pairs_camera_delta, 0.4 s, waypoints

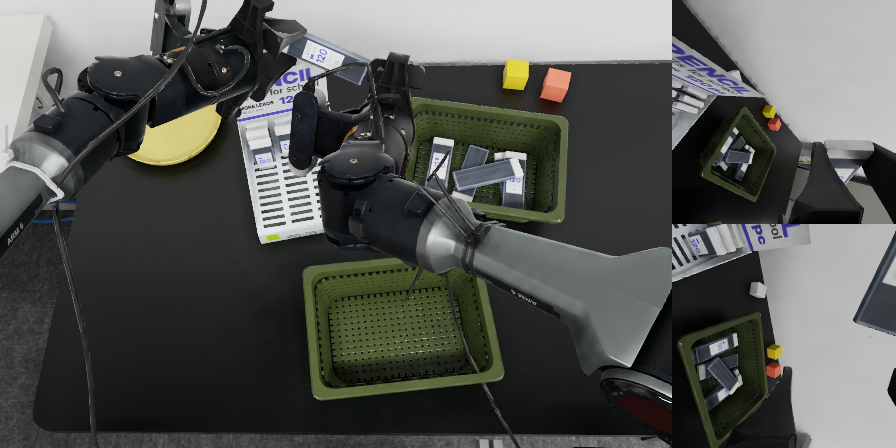R 64 -134 676, 21 -51 83, 13 -83 -54, 73. L -53 -196 666, 61 -44 66, 33 -61 -72, 31. Camera 847, -4 -42 -91

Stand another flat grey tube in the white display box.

R: position x=+80 y=+19 z=+100 rotation rx=-38.0 ry=+4.8 rz=-8.6 grip=+2 | L: position x=-1 y=+44 z=+33 rotation rx=+13.8 ry=-32.7 rz=+8.1 grip=-11
